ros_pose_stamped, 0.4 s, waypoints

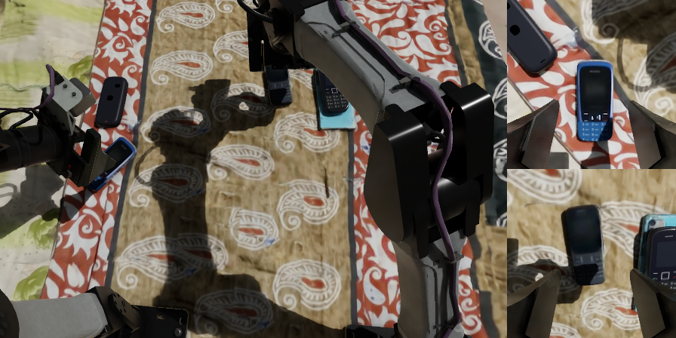R 484 -4 79, 54 3 -84, 9 -100 2, 75. L 292 325 70, 56 -43 -71, -61 -80 0, 75. Camera 57 -2 646, 35 6 -94, 8 -100 -4
right_pose: {position: {x: 0.4840, y: -0.0043, z: 0.0788}, orientation: {x: -0.958, y: -0.048, z: -0.282, w: 0.002}}
right_gripper: {position: 0.0747}
left_pose: {position: {x: 0.2916, y: 0.3246, z: 0.0704}, orientation: {x: 0.876, y: -0.295, z: 0.362, w: 0.122}}
left_gripper: {position: 0.0753}

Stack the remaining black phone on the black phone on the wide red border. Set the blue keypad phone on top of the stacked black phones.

right_pose: {position: {x: 0.4929, y: 0.0031, z: 0.0729}, orientation: {x: -0.956, y: -0.050, z: -0.290, w: 0.011}}
left_pose: {position: {x: 0.2916, y: 0.3246, z: 0.0705}, orientation: {x: 0.876, y: -0.295, z: 0.362, w: 0.122}}
left_gripper: {position: 0.0763}
